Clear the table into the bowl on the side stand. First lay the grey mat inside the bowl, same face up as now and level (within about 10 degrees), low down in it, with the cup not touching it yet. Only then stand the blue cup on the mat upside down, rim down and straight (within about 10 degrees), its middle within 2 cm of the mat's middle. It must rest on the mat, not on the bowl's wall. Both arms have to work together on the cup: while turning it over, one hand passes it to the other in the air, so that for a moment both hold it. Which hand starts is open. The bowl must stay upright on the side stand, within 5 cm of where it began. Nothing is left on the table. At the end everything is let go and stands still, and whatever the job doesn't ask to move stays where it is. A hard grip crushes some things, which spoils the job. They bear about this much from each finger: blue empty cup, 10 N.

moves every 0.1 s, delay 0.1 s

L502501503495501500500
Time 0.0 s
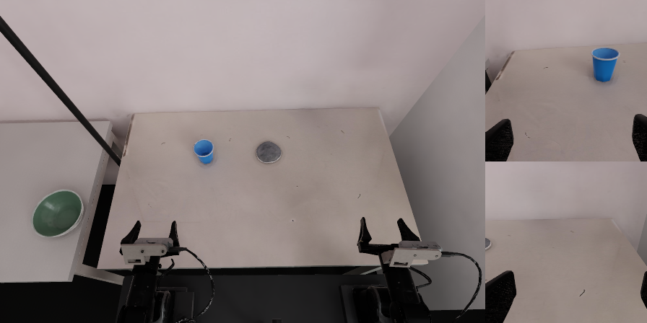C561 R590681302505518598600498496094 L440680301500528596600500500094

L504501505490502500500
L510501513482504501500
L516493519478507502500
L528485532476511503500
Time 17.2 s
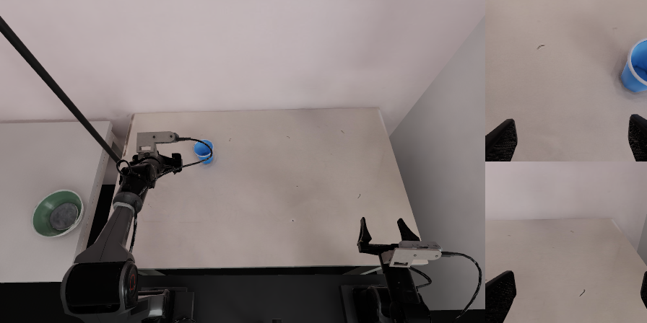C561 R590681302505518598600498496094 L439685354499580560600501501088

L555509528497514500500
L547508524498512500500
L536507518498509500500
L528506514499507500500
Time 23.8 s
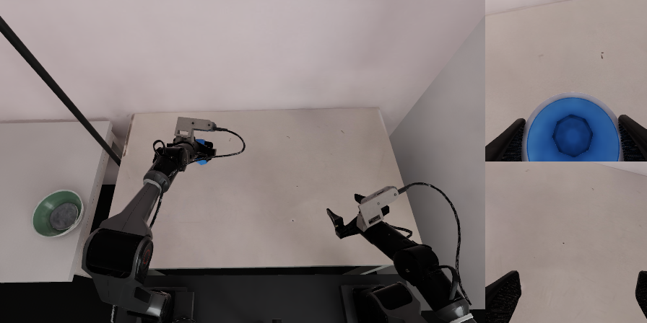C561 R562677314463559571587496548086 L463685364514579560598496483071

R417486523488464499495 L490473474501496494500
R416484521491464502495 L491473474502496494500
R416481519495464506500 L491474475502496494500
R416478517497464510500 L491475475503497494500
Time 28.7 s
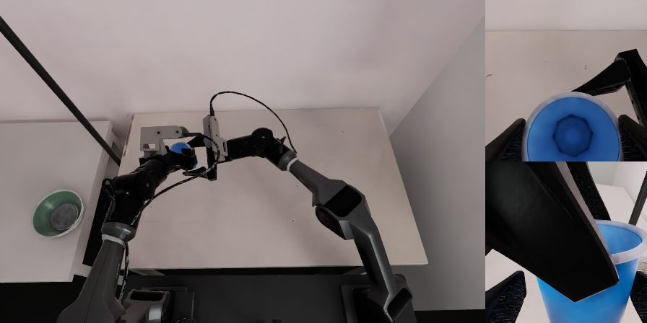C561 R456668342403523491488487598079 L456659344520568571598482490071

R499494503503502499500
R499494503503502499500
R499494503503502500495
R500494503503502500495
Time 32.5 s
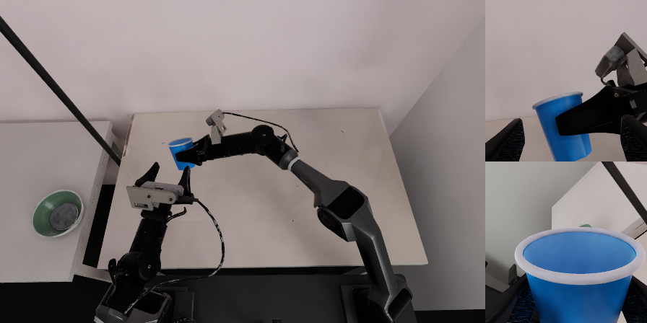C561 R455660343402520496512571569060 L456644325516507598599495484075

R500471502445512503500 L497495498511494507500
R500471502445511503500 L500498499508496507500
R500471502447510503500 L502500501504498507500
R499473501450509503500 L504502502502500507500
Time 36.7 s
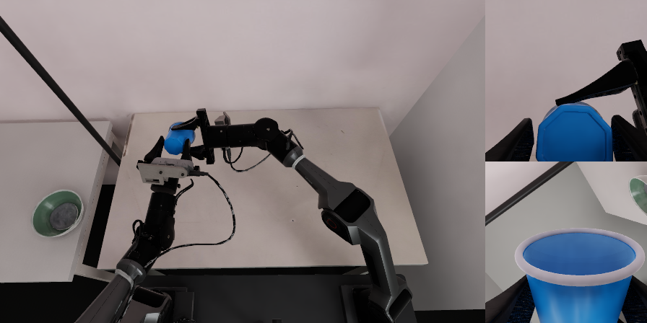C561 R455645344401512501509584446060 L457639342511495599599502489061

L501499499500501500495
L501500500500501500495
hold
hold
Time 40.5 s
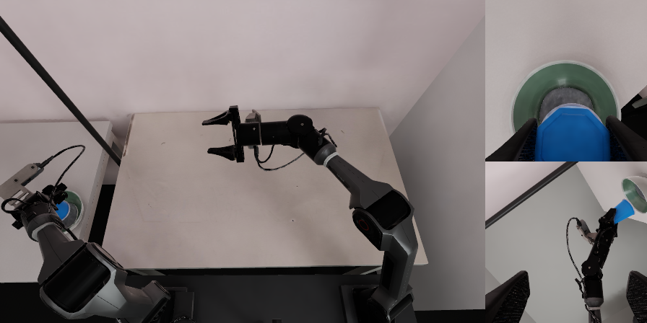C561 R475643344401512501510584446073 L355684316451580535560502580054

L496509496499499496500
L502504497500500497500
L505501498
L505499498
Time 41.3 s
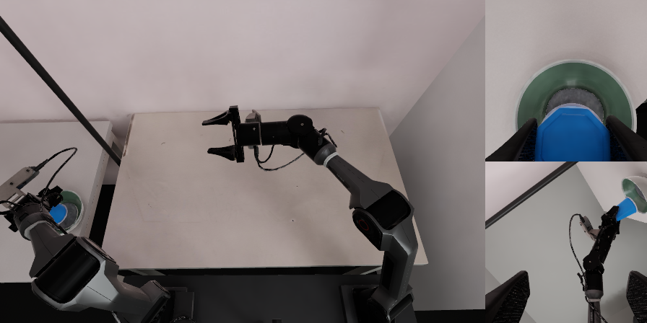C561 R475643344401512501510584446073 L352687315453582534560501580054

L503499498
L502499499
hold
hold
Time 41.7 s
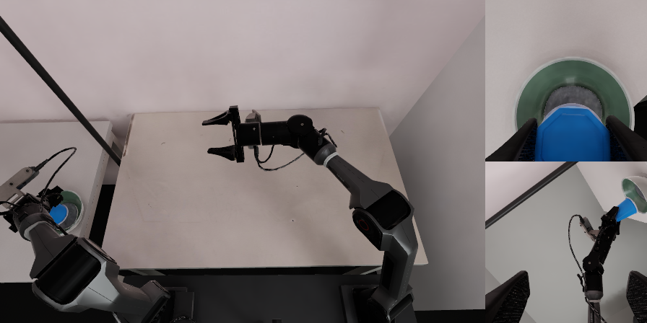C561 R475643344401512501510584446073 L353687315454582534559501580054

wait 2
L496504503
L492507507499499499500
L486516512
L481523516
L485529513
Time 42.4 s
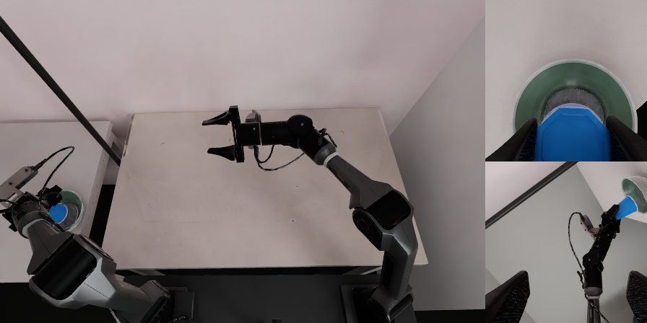C561 R475643344401512501510584446073 L350690316454583532558500581054

L490530510
L494525507
L498523505
L499517504
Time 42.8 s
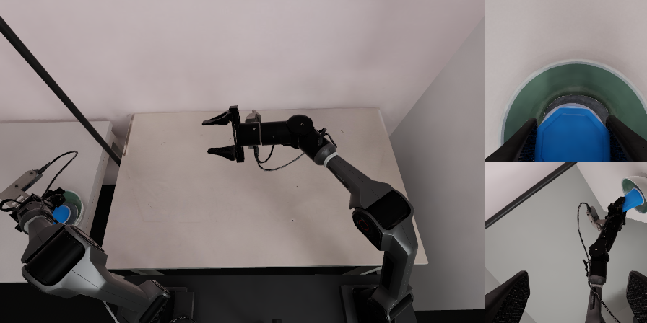C561 R475643344401512501510584446073 L347699318454583532558501582054

L500512504
L500506504
L501503504
L501502504
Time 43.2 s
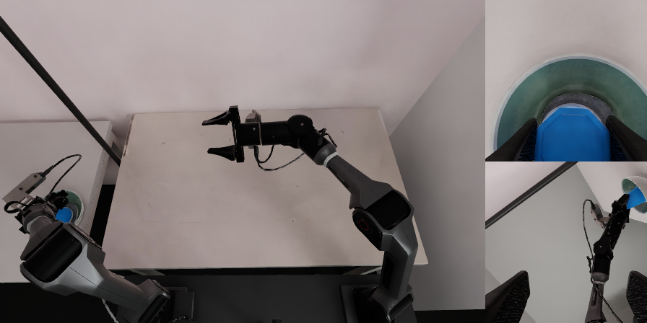C561 R475643344401512501510584446073 L347702318454583532558501582054

L501503504
L501502504
L501502504
L501502503
L500501502
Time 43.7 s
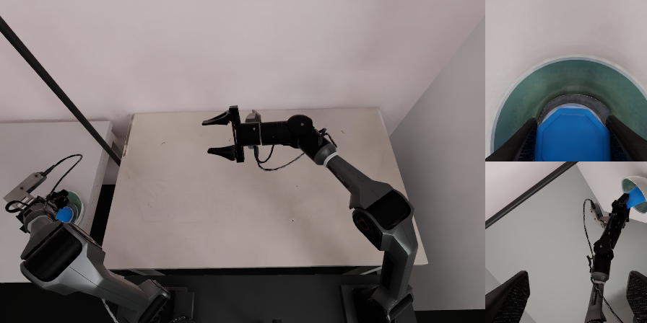C561 R475643344401512501510584446073 L347702319454583532558501581054

hold
hold
hold
L500500500500500500522
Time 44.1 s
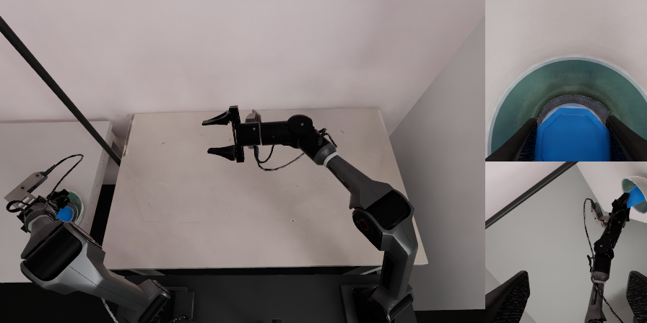C561 R475643344401512501510584446073 L347703319454583532558501581054

L500500500500500500522
L500500500500500500512
hold
hold
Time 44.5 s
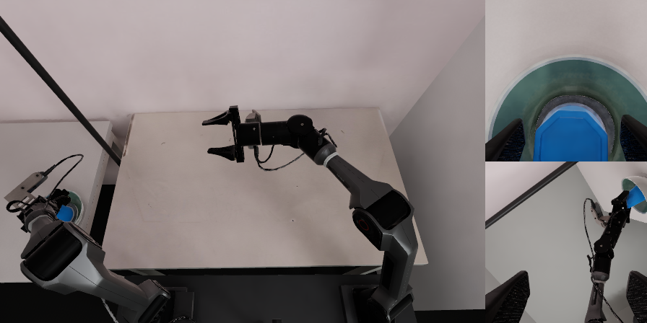C561 R475643344401512501510584446073 L347703319454583532558501581075

hold
L505492497
L509484494
L517471488
L524460483500500499500
L524461482
L522466483
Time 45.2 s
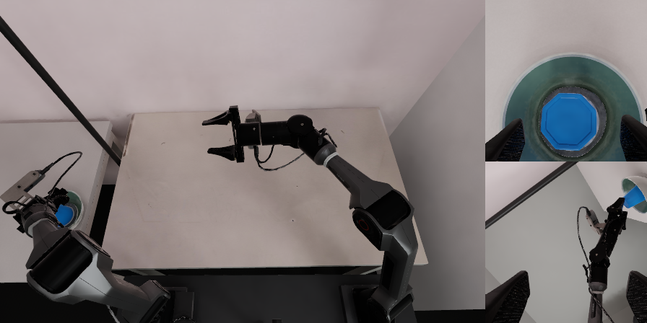C561 R475643344401512501510584446074 L352693316453582533559501581076

L517477487
L514485489
L509493492
L505499495
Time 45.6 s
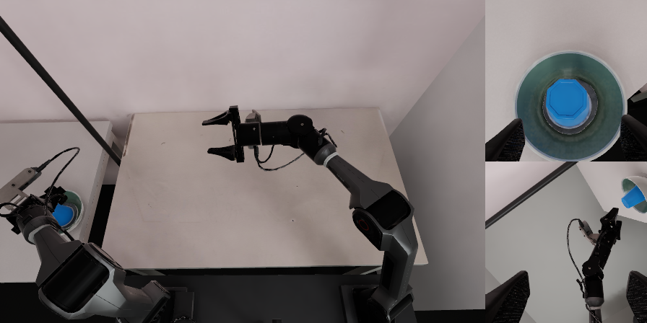C561 R475643344401512501510584446074 L357684313453582534559500581076

L503502496
L502503497
L502502496
L502502496
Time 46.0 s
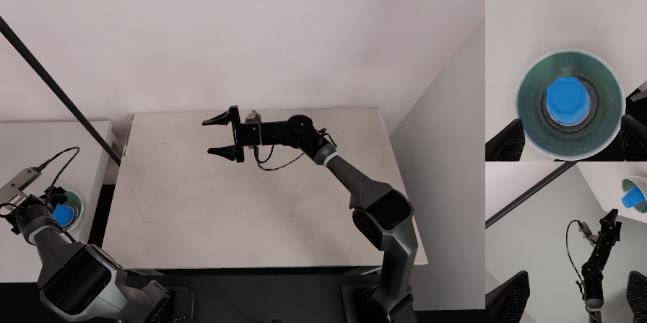C561 R475643344401512501510584446074 L357684313453582533559500581076

L501502497
L500501498
hold
hold
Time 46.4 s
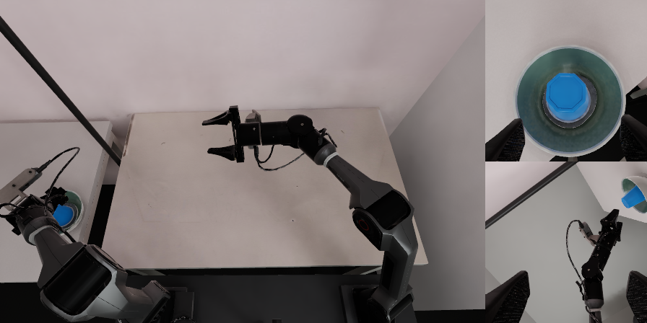C561 R475643344401512501510584446074 L358684312454583533559500581076

hold
hold
hold
hold
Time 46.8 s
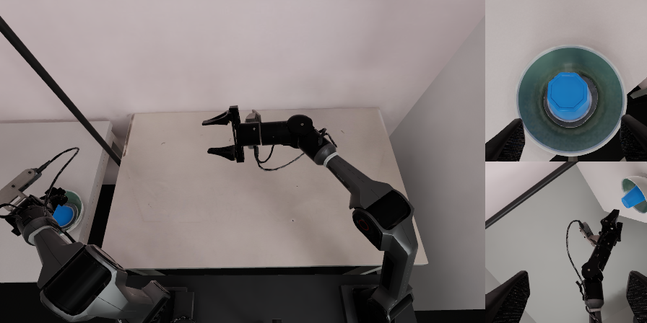C561 R475643344401512501510584446074 L358684312454583533559500581076

hold
hold
hold
hold
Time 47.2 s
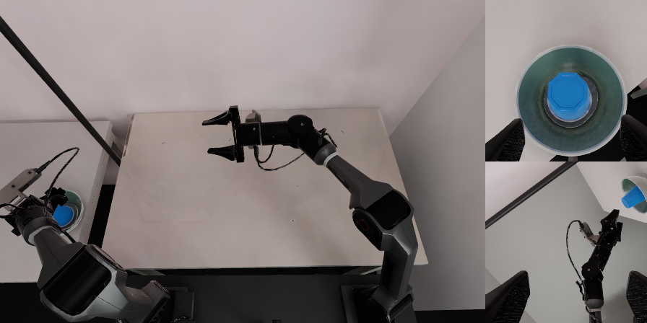C561 R475643344401512501510584446074 L358684312454583533559500581076

hold
hold
hold
hold
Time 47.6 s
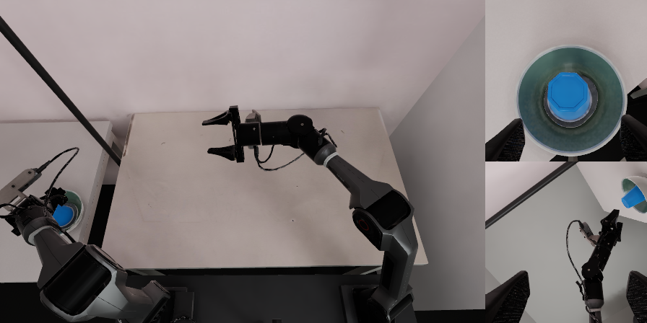C561 R475643344401512501510584446074 L358684312454583533559500581076

done
